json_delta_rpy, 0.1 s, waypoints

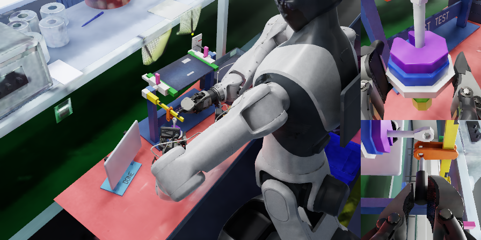R 345 170 258, 21 98 0, 0 0 100, 13. L 331 242 187, 67 -74 0, -74 -67 -4, 68. Camera -311 890 1140, 49 -52 -69, -73 -69 0

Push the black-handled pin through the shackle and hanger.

{"right": {"position": {"x": 0.8, "y": 2.8, "z": -3.0}, "rotation": {"roll": -0.4, "pitch": -0.1, "yaw": -0.4}, "grip": 0.00}, "left": {"position": {"x": 2.8, "y": 0.8, "z": -3.9}, "rotation": {"roll": 0.1, "pitch": 0.2, "yaw": 0.2}, "grip": 0.43}}
